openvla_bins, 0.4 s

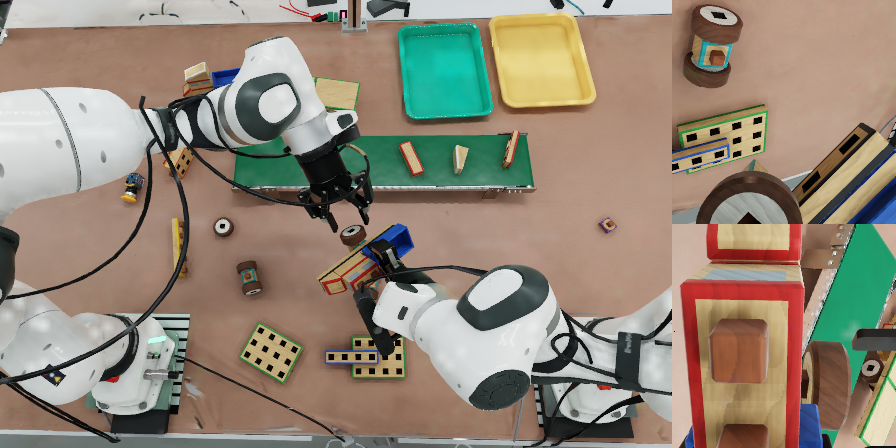R 82 63 761, -32 -36 88, -38 -80 -46, 53. L 28 0 781, 39 80 46, 90 -22 -38, 64. Camera 1024, -4 -31 -95

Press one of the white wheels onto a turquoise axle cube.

128 128 128 128 128 128 35 128 128 128 128 127 127 59
